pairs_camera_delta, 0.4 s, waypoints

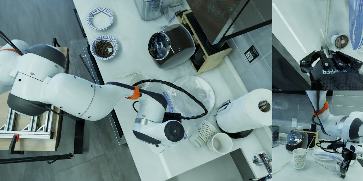R 120 230 1031, -2 28 96, 99 10 -1, 18. Camera 1071, 0 -30 -95

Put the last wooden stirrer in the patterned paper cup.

position x=+2 y=+2 z=+5 rotation rx=-1.0 ry=+1.0 rz=+0.2 grip=+1
